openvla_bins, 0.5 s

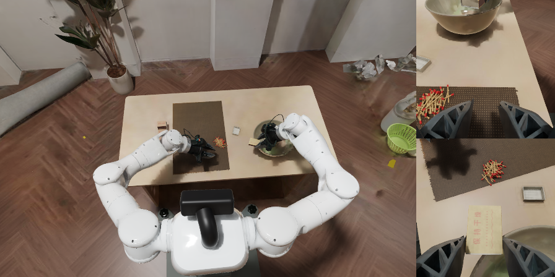R 249 22 1278, -50 28 82, 28 -84 46, 37. L 20 71 1291, 78 24 58, 9 87 -48, 26. Camera 1262, -1 -49 -87

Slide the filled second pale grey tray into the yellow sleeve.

170 120 133 128 149 170 104 128 128 128 128 128 128 74
